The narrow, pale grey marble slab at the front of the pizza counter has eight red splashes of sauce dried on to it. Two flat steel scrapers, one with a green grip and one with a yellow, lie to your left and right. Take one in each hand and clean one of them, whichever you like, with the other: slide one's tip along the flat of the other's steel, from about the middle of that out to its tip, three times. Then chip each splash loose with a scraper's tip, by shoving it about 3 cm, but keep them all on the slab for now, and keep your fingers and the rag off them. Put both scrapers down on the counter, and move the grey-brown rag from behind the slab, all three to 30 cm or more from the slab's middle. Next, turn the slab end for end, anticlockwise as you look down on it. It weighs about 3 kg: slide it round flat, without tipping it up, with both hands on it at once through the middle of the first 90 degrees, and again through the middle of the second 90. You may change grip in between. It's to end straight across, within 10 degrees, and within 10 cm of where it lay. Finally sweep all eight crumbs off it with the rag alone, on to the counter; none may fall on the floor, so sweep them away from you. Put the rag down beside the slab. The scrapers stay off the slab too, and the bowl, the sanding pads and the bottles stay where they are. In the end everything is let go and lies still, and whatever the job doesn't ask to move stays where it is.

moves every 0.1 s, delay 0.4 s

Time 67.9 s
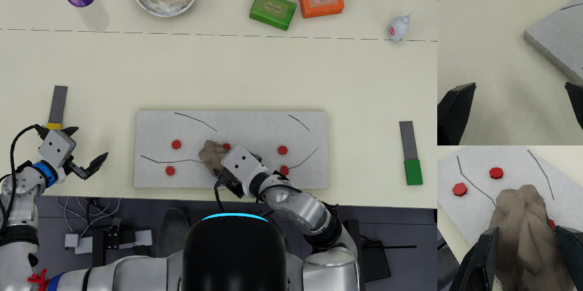C579 R501716288439561551565500576050e557703240 L440718293555554564577497436080e427669227

R474505483499493499490e488499508
R467503478497490501490
R462501477497489501490
R471502481498492500490
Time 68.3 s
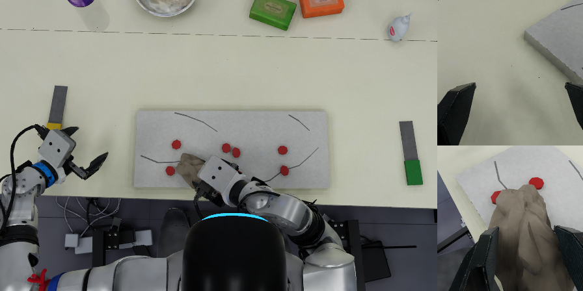C579 R488716282434561544555501583050e550704243 L440718293555554564577497436080e427669227

R478507484498492500490
R482510487499492500490
R482508489499493501490
R484507490499494501490
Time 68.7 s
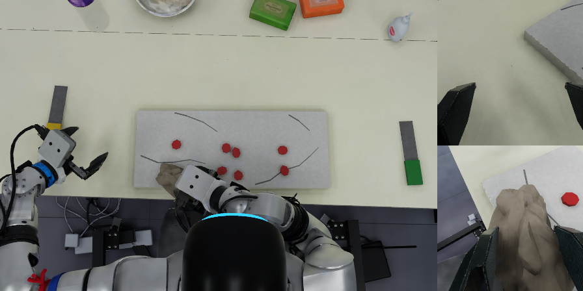C579 R477717276430561536546501589050e545704246 L440718293555554564577497436080e427669227

R487505492499495501490e498496509
R490503494499496501490e499496508
R492504492497496501490
R493505492497496501490
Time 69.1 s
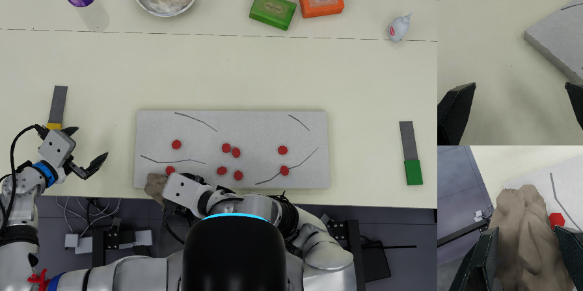C579 R471720272427562530538500592050e543703248 L440718293555554564577497436080e427669227

R493506494498496501490
R493506494498496501490
R494505495499497502490
R496502497
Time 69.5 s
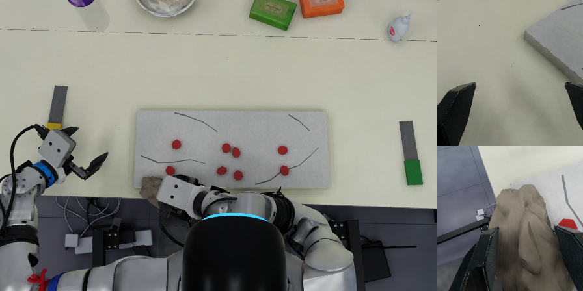C579 R469721271427562527534499594050e544702251 L440718293555554564577497436080e427669227

R497500498
R497500498
R498500498
R498500498
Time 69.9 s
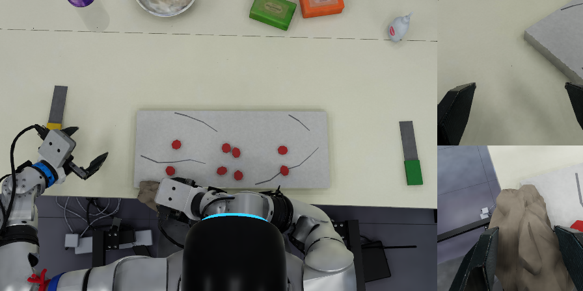C579 R468723270425562523530501595050e544701252 L440718293555554564577497436080e427669227

R498500498
hold
hold
hold
hold
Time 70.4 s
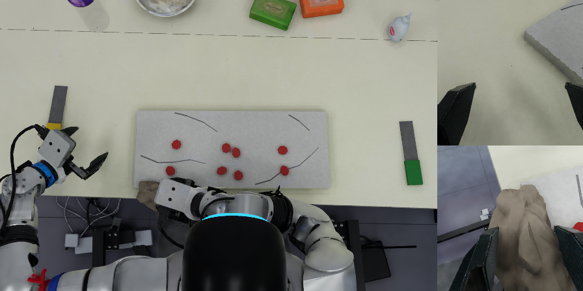C579 R467723270425561523530501596050e545701252 L440718293555554564577497436080e427669227

R502503507
R504506515
R508506529
R513506542501503498490
R516503551502505497490
R519504552502505496490
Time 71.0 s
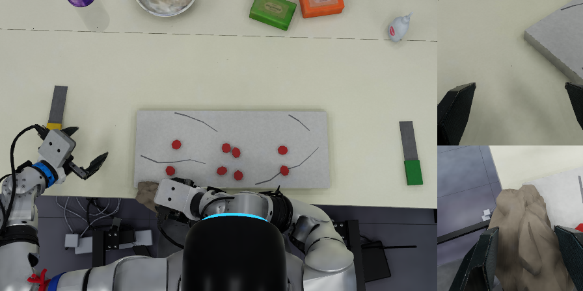C579 R466723269423561521528502596050e545701252 L440718293555554564577497436080e427669227

R518504550501504497490
R518503550501504498490
R519503552502505497490
R520503553502505497490
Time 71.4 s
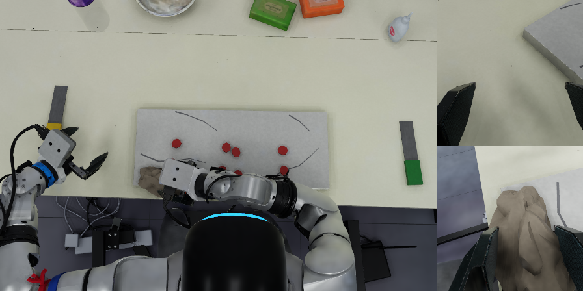C579 R468723277421559518525504597050e548697257 L440718293555554564577497436080e427669227

R520503552502505497490
R521502553502506497490
R522502554502506497490
R522502553502506497490
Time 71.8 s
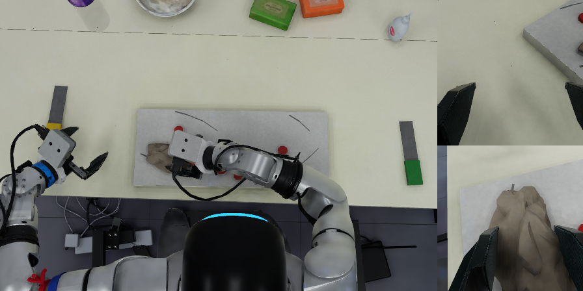C579 R472723292421559516524505597050e550692264 L440718293555554564577497436080e427669227

R517488536502505497490
R513475520502505497490
R514476495501504499490
R512481477502503503490
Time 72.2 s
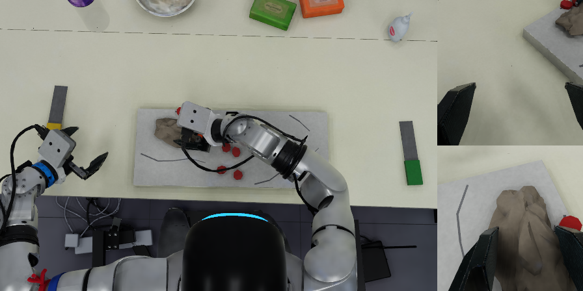C579 R476723306421560516524505597050e549687268 L440718293555554564577497436080e427669227

R514487468502503503490
R508486481503502502490
R508485482503502502490
R513489479503503502490e516511482
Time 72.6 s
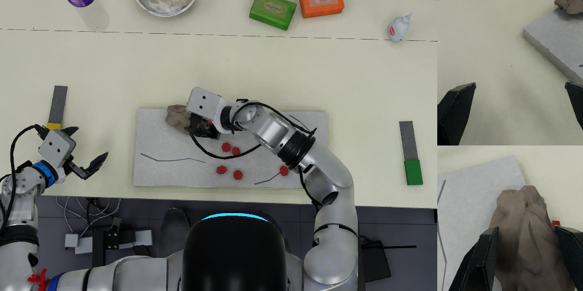C579 R483721309425564520529504596050e551684269 L440718293555554564577497436080e427669227

R518491471503504502490e520513476
R511488484504503502490
R512488485505503501490
R514491478503503501490
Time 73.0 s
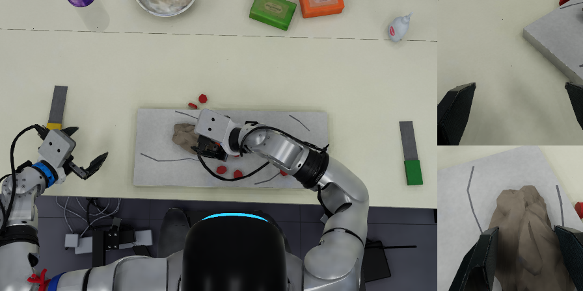C579 R486720298425563521531505595050e559688263 L440718293555554564577497436080e427669227

R518493470503503501490
R511492482503502501490
R511492481503502501490
R515494477503502501490
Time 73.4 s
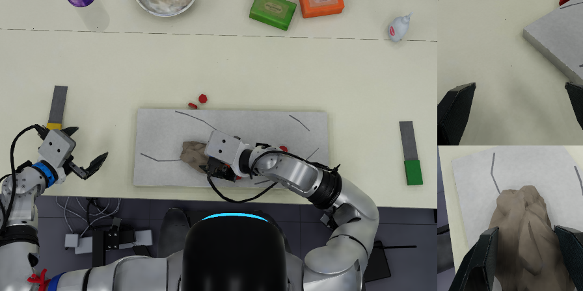C579 R491719288425562523533505594050e564692256 L440718293555554564577497436080e427669227

R519495468503502501490
R511493481504502501490
R500497486504501501490
R494505487504501501490
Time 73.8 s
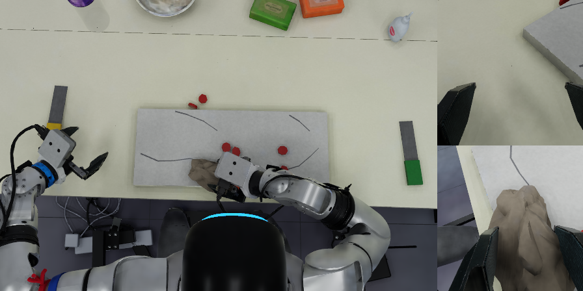C579 R495719280426562525535504593050e569693249 L440718293555554564577497436080e427669227

R496514489
R498515497
R503512512
R507509520
